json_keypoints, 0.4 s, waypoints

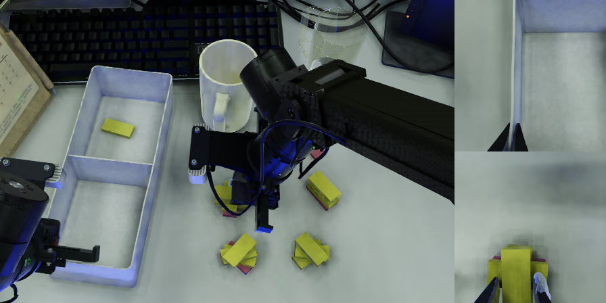R 334 -51 36, 0 36 -93, 100 -5 -2, 24. L 260 189 60, 56 -8 -83, -14 -99 0, 2. Camera -5 -5 711, 51 -4 -86, -1 -100 4
{"right": {"points": [334.1, -94.5, 147.4, 312.1, -49.9, 36.0, 356.3, -52.1, 35.2]}, "left": {"points": [193.3, 198.0, 158.8, 258.8, 177.6, 59.8, 261.9, 199.5, 59.7]}}

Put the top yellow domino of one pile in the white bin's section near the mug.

{"right": {"points": [334.7, -94.3, 159.0, 322.0, -48.2, 48.1, 349.2, -49.7, 47.7]}, "left": {"points": [193.2, 198.2, 158.8, 258.8, 178.7, 59.7, 261.6, 198.8, 59.6]}}
